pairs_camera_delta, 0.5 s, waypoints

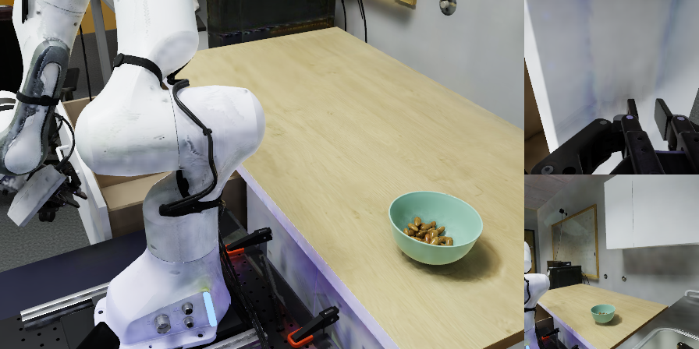R -416 56 1286, 47 36 81, -68 73 7, 23. Camera 642, 0 -83 -55

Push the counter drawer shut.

position x=+80 y=-32 z=+57 rotation rx=+2.8 ry=+3.3 rz=-4.7 grip=+1
